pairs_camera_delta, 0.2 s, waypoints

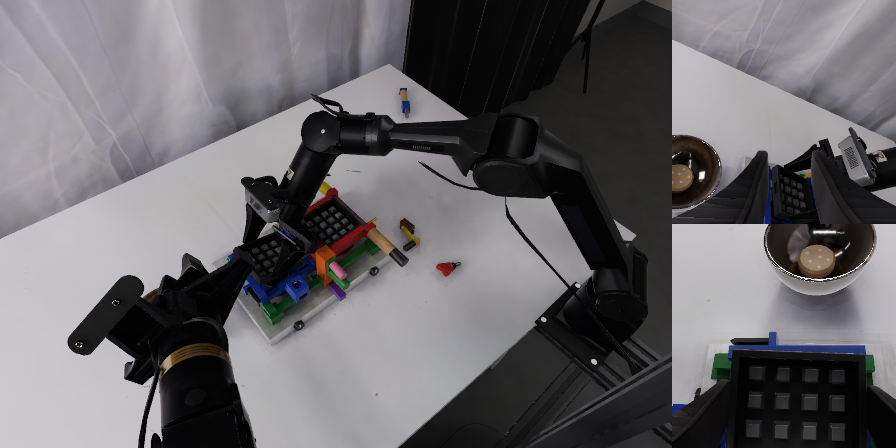R -118 48 713, -47 83 31, -62 -56 55, 84. L -168 56 471, -36 -47 81, 70 -71 -10, 26. Camera 697, 0 -61 -79

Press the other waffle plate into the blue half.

R: position x=-2 y=+0 z=+3 rotation rx=+0.5 ry=-0.2 rz=+0.1 grip=-14 | L: position x=+0 y=-1 z=+1 rotation rx=+0.0 ry=-0.1 rz=+0.0 grip=-1
